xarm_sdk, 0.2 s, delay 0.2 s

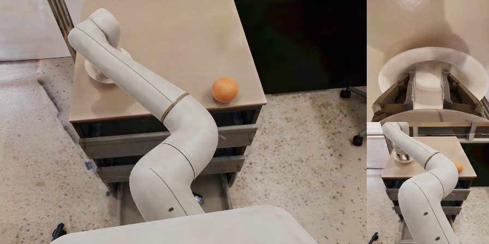R 838 132 21, 39 6 -92, 21 97 15, 40. Camera 135 -2 760, 53 -8 -84, -15 -99 0
arm.set_servo_cartesian([838.0, 131.7, 20.9, 170.9, 21.5, 164.5])
arm.set_gripper_position(196)

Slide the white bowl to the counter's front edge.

arm.set_servo_cartesian([807.0, 73.3, 23.9, 171.1, 20.8, 163.9])
arm.set_gripper_position(195)
